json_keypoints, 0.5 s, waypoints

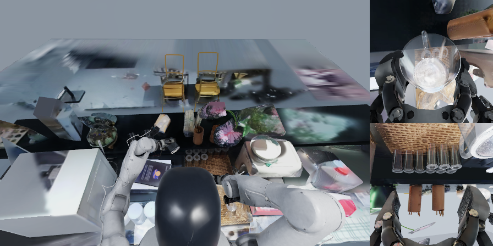R 387 -206 269, 58 12 -81, -17 98 2, 96. L 624 82 290, 53 -59 -61, -3 -73 68, 75. Camera -45 -8 1196, 68 -1 -73, -3 -100 -1
{"right": {"points": [317.3, -220.0, 366.5, 396.7, -263.3, 268.4, 376.4, -148.9, 270.4]}, "left": {"points": [560.3, 153.1, 363.2, 622.1, 47.3, 322.4, 624.9, 117.0, 257.4]}}

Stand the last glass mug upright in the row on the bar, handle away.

{"right": {"points": [280.1, -257.9, 331.6, 290.5, -308.4, 211.7, 323.4, -211.7, 217.5]}, "left": {"points": [580.1, 156.5, 355.1, 670.0, 96.4, 296.2, 679.7, 148.6, 283.2]}}
